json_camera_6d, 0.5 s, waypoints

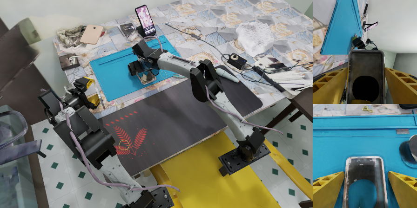R -81 -199 1074, -29 -7 95, 89 -38 25, 93. L -261 -66 850, 57 -61 55, -11 -72 -69, 75. Camera 826, 1 -52 -85
{"right": {"position": [-0.081, -0.199, 1.074], "rotation": [-0.348, -0.921, -0.174, 0.890, -0.383, 0.247], "gripper": 0.093}, "left": {"position": [-0.261, -0.066, 0.850], "rotation": [-0.816, -0.330, 0.475, -0.109, -0.718, -0.687], "gripper": 0.075}}

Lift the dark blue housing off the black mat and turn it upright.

{"right": {"position": [-0.076, -0.215, 1.040], "rotation": [-0.332, -0.921, -0.205, 0.889, -0.378, 0.257], "gripper": 0.094}, "left": {"position": [-0.261, -0.066, 0.850], "rotation": [-0.816, -0.330, 0.475, -0.109, -0.718, -0.687], "gripper": 0.062}}
